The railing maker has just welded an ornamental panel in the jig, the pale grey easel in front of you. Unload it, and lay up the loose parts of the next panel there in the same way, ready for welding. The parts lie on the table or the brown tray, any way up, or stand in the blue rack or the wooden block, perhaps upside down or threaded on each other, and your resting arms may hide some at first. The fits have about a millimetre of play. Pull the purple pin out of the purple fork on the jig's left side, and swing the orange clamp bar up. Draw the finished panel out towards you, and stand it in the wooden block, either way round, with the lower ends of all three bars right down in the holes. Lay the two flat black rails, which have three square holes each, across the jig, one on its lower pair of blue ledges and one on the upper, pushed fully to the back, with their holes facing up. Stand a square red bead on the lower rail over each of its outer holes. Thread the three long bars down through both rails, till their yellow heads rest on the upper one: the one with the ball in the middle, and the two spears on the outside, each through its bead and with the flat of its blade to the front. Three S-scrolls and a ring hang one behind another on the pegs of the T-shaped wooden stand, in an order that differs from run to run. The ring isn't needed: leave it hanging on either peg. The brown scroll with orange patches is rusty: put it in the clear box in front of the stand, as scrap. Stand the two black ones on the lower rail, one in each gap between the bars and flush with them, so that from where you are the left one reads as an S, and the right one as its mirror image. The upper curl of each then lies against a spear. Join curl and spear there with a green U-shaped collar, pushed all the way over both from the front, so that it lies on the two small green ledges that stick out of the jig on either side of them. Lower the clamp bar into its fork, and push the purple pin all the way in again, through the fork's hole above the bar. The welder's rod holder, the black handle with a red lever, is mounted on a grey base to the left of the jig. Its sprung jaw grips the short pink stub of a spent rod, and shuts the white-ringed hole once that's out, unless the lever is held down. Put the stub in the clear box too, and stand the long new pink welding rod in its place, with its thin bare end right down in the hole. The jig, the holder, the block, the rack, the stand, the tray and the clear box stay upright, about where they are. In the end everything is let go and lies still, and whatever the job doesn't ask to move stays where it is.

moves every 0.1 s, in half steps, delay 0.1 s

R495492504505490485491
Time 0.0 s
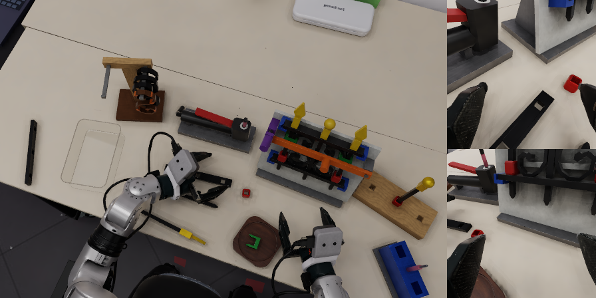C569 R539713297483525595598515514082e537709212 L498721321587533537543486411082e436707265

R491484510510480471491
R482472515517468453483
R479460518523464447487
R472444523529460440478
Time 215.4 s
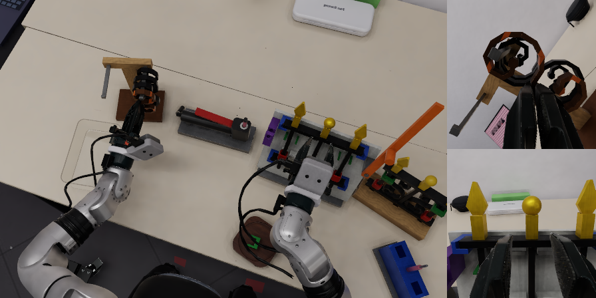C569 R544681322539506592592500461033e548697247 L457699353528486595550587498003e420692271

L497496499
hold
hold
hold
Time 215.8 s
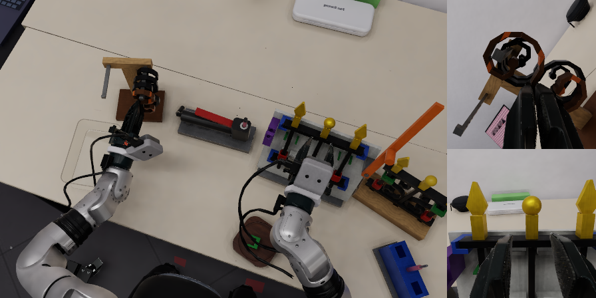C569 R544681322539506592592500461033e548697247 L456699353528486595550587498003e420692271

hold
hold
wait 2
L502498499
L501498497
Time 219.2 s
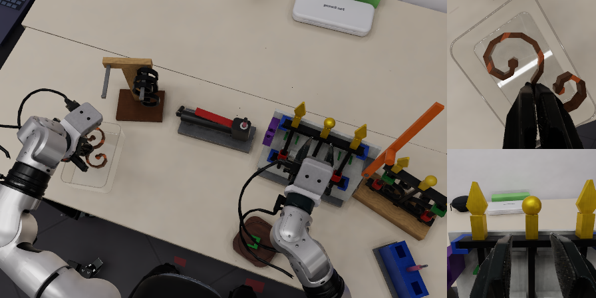C569 R544681322539506592592500461033e548697247 L427717329518596519576499435003e417666280

L489568500
L498562507
L496548508
L494536507
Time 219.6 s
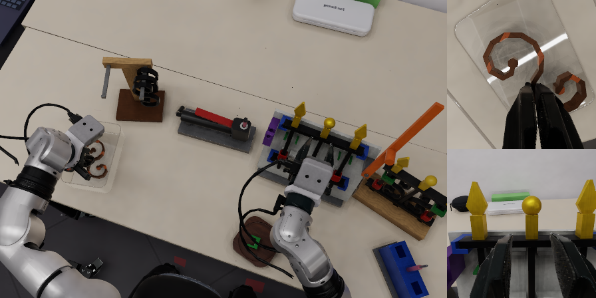C569 R545681322539506592592500461033e548697247 L426729328517597518576498435003e418671280

L496516506
L494508502
L496502501
L496502501
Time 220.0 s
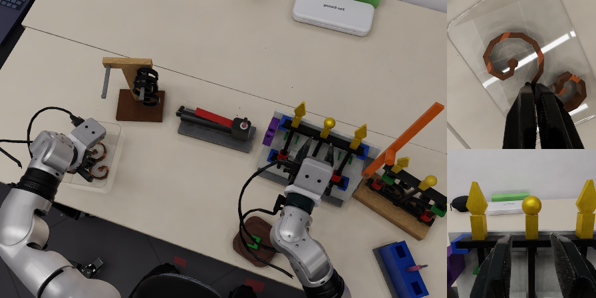C569 R545681322539506592592500461033e548697247 L426731329517597519576499435003e418673280

L496500501
L496502501
hold
hold
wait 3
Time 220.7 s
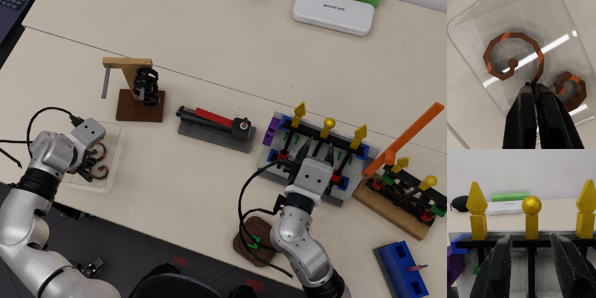C569 R545681322539506592592500461033e548697247 L426731329517597519577499436003e418673280

hold
hold
hold
L500500500500500500516
L500500500500500500516
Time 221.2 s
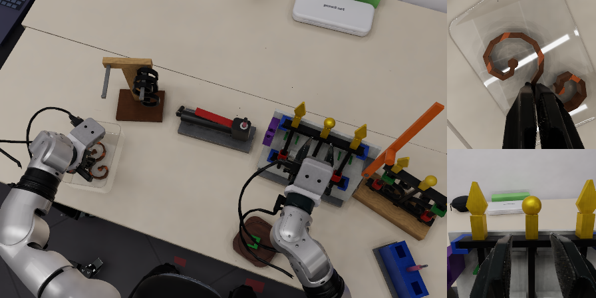C569 R545681322539506592592500461033e548697247 L426731329517597519577499436007e418673280

L500500500500500500511
hold
hold
hold
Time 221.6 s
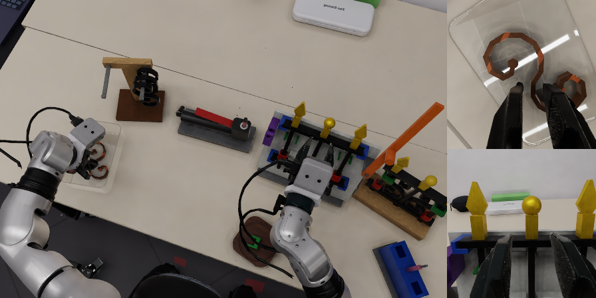C569 R545681322539506592592500461033e548697247 L426731329517597519577499436018e418672280

hold
L496480495
L493458492
L499448496506498498500
L508448505511496496500
L524452525524488485500
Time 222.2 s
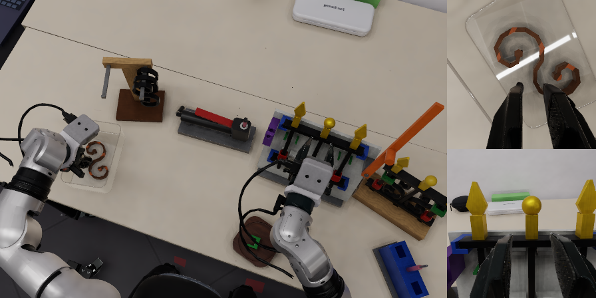C569 R545681322539506592592500461033e548697247 L425724329517596522578501437018e416670278

L532452541535478479500
L537454554542466463500
L536452563547458453500
L542454555547454442500
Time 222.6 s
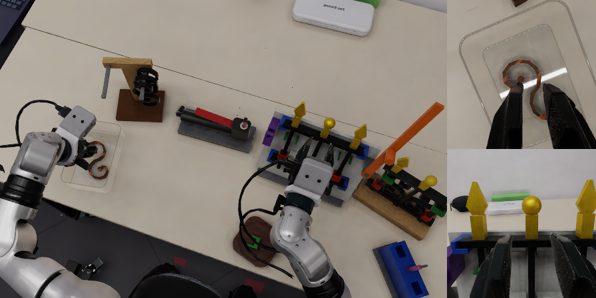C569 R545681322539506592592500461033e548697247 L429719336526585545588498453018e414674275

L548446550550452439500
L560432540554452437500
L563424532554452439500
L566412523555454446500
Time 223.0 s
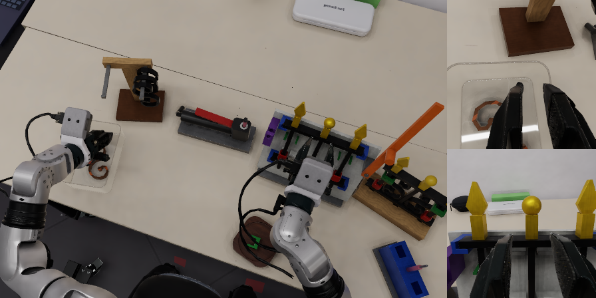C569 R545681322539506592592500461033e548697247 L440714343535558574594473477018e418689269

L563402521552454451500e578596480
L559408516542458459500e585574494
L547412517537458467500
L521444509522472485500
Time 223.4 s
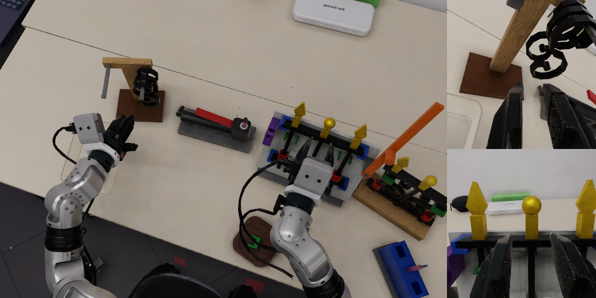C569 R545681322539506592592500461033e548697247 L452700347523527593586450493018e429703266

L513474500511490496500
L506490498
L508494497
L507496495
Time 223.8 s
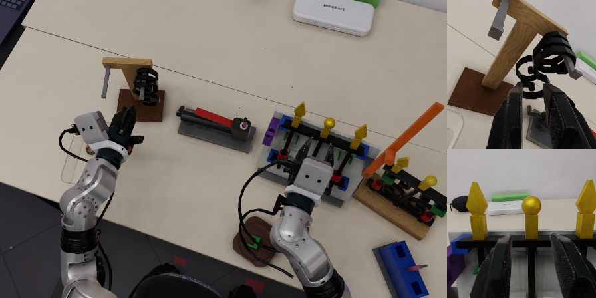C569 R545681322539506592592500461033e548697247 L452696348518522596585448496018e434705267

L507496495
L509496497
L509496497
L507496495
L507496495
L509496497
L509496497
L507496495
L507496495
L509496497
L509496497
L509496495
L509496495
L509496497
L508496497
L507498495
L509498495
L509498497
L508498497
L507498495
L511500513
L515504529
L515508539501502504500
L514510538
L511506524
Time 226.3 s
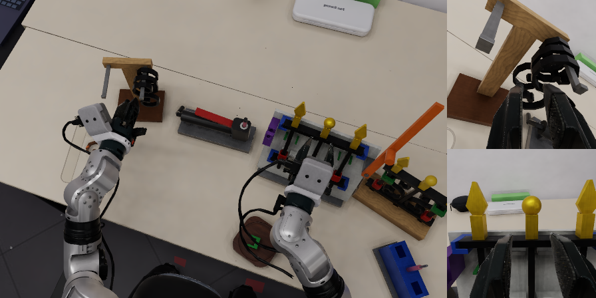C569 R545681322539506592592500461033e548697247 L454697354519522596585448495018e435704270

L511504517501500504500
L510502515
L510498511
L510500503
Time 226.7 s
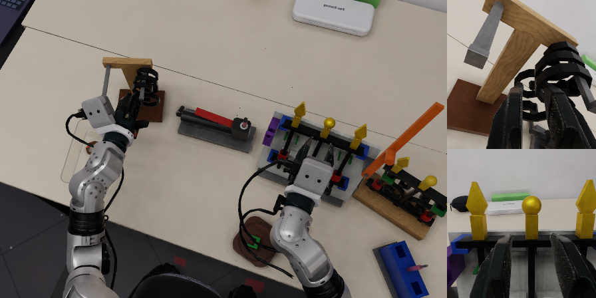C569 R545681322539506592592500461033e548697247 L454699358517523596586449497018e436703272

L510496498503504503482
L510494498503504503482
L508498497501502504494
L504498499
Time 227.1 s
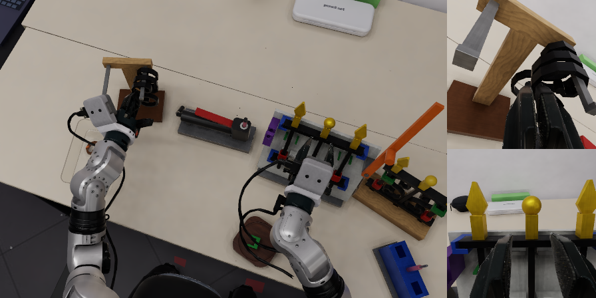C569 R545681322539506592592500461033e548697247 L455698358519521596586449495003e436703273

L504498499
L506500498
L504496494
L503492490
L505492483
L503494480500502500498
L504496482
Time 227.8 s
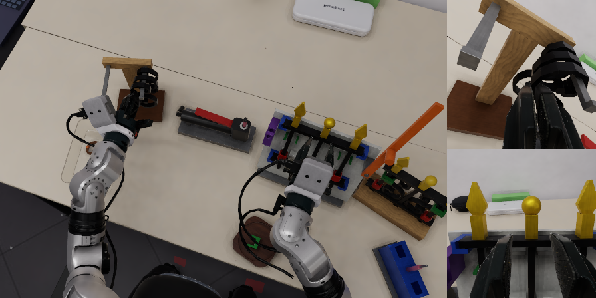C569 R545681322539506592592500461033e548697247 L454698356517522596586450496003e436703272

L506494483
L508492482
L510492486
L511494490
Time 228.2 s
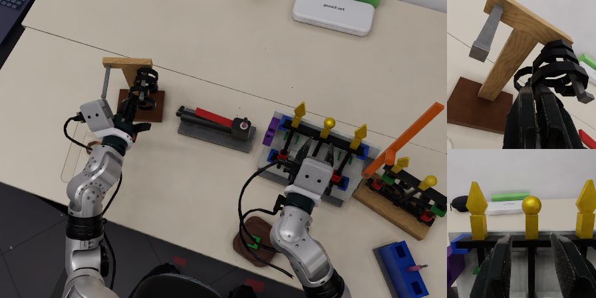C569 R545681322539506592592500461033e548697247 L454697354517522596586450497003e435704271

L512496493
L511496494
L511496494
L511496494
L511496494
L511496494
L511498494
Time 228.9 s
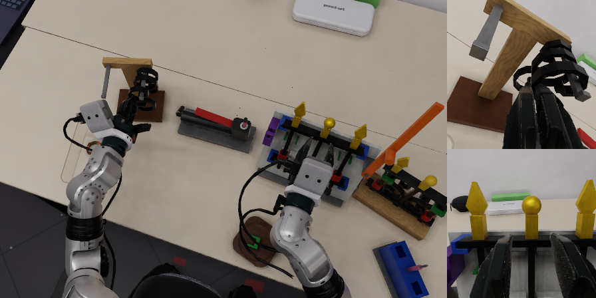C569 R545681322539506592592500461033e548697247 L454697354517522596586450496003e435704271

L509498497
L508500497
L509498497
L509498497
L508498497
L508498497
L509498497
L508498497
L508498497
L508498497
L508498497
L508498497
L508498497
L506500498
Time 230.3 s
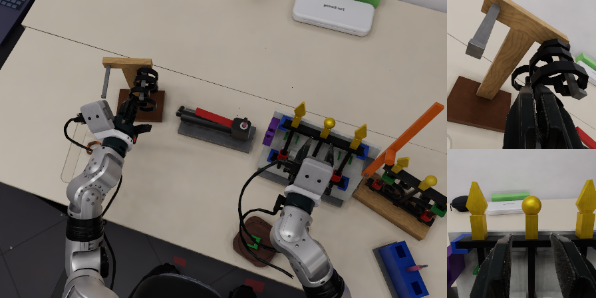C569 R545681322539506592592500461033e548697247 L455696354518522596586450495003e435704271

hold
hold
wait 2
R479504495507484489500 L501498497
R458508490513468478500 L502500495
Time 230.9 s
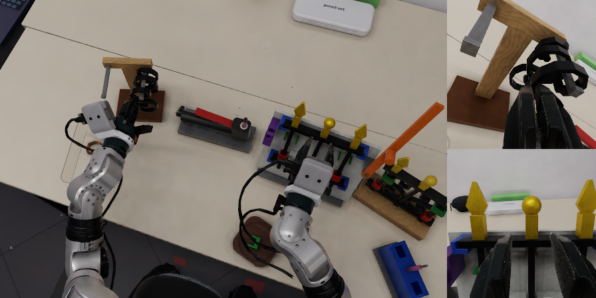C569 R544682322537505593593499463033e549697244 L455696353519522596586450495003e435704270

R432508485522450466492 L502500489
R417504484525438463492 L500502483
R410508476523426464488 L499500481
R407510468520418469492 L497498482
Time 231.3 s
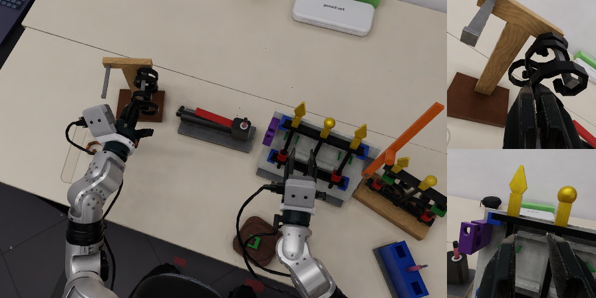C569 R533685319503491600598482495023e554697235 L455697351519522596586450495003e435705269

R414518453514414475493 L497498482
R418520439513412478500 L497498480
R425512430509412478500 L496498478
R427506425508414476500 L495498476
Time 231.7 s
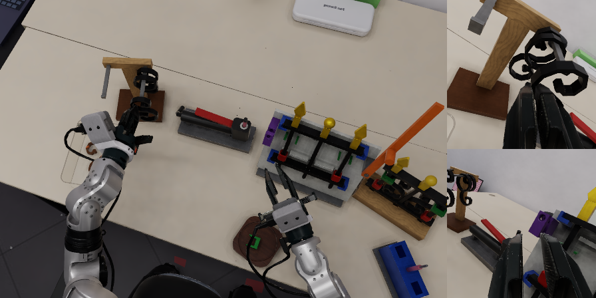C569 R518689310451488586584467543016e558693228 L455697347519522596586450494003e434706266

R438490429502416478500e514476510 L497498469
R445476437497420482500 L497498463
R460466451495430487500 L517492460510508509498
R470464460494440489500 L535484457519518516498
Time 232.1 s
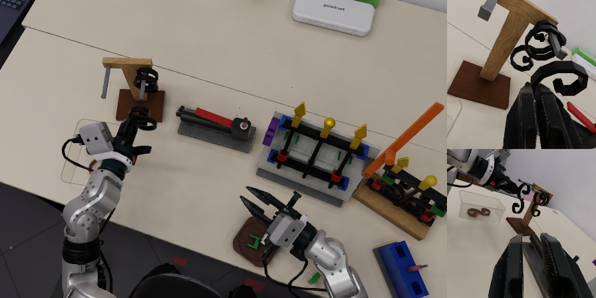C569 R507687298414497551547456577016e561689230 L456696341520521596587451493003e433707261

R485478476492464496500 L561474452532532529498
R496492489494486502500 L576468446541540536498
R503498497495498504500 L588462438549550541498
R504496500 L591458430555554544498
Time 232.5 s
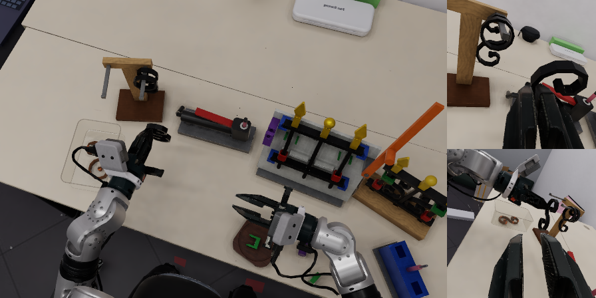C569 R504685295407501537533457584016e561687234 L468692332541507591589473463003e429706255

R504494500 L582460429558558542498
R505494502 L574462430559560538498
R504494500 L559468440558560536498
R504494500 L549474448558560536498
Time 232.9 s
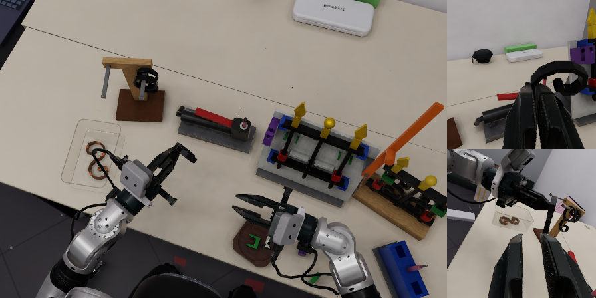C569 R504685295407500537533458584016e561687234 L483685319573492568568512428003e422702253

R505494502 L540484458556558537498
R504494500 L537484461556560537498
R504494500 L532486458556562535498
R503494501 L527488458554562536498
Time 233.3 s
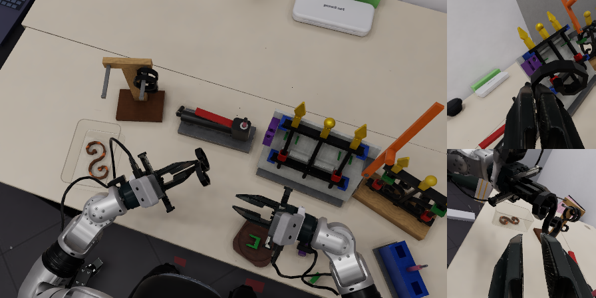C569 R505685295407501537533458584016e561687234 L491681310595493530530550419003e419697260

R503494501 L521488454550560533498
R504494500 L517488449548558531498
R504494500 L512488451542550527498
R503494501 L509488454536544523498
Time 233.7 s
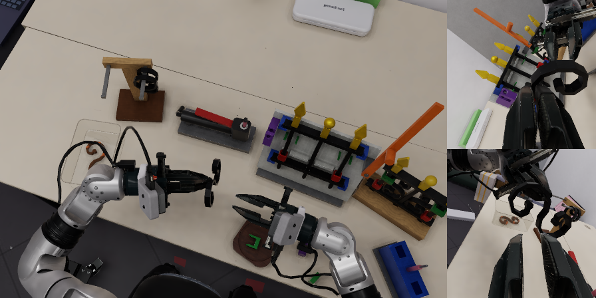C569 R505685295407501537533458584016e561687234 L496678300599509492488576436003e420692271

R503494501 L501492474519526512498
R504494500 L497496492507510502498
R504494500 L496498506
R503494501 L497496510
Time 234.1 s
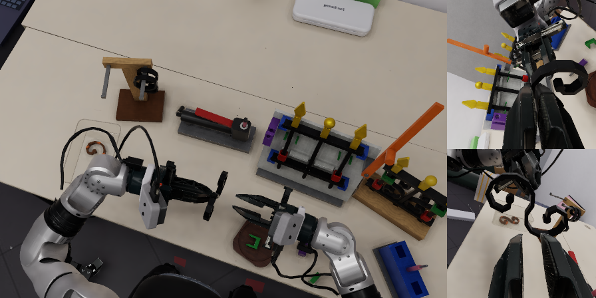C569 R505685295407501537533458584016e561687234 L497677295597516480476580446003e421690275

R503494501 L496496512
R504494500 L495494510
R504494500 L495494510
R503494501 L497494510
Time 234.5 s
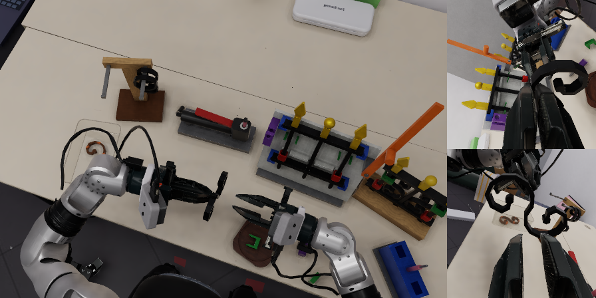C569 R505685295407501537533458584016e561687234 L497677295597516480476580445003e421690275

R503494501 L497494510
R504494500 L497494510
R504494500 L497494510
R504494500 L497494510
R503494501 L497494510
R503494501 L498494507
R503494501 L500496504
R503494501 L499496503
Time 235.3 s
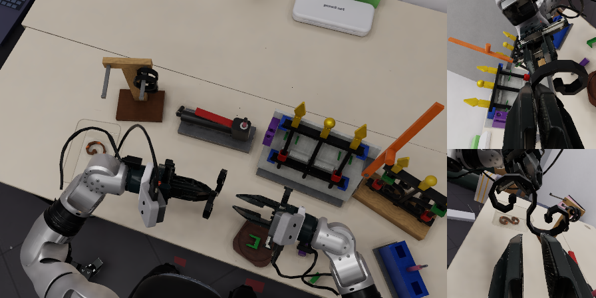C569 R505684295407500537534458585016e561687234 L496677296597515481477580445003e421690275

R503496501 L499496503
R503496501
R503496501
R503496501
R503496501
R503496501
R503496501
R503498501
hold
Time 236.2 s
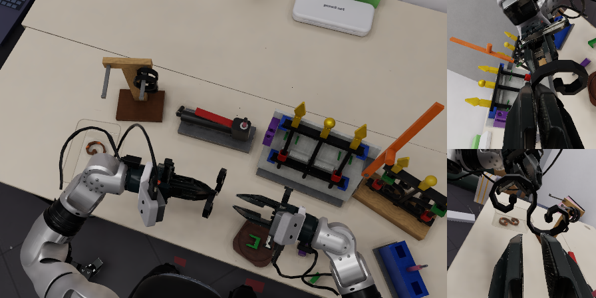C569 R505684295407500537534459585016e561687234 L496677296597515481477580445003e421690275

hold
R491498503
R479498508502498499500
R469498509
R469502507499498498500
R479504506
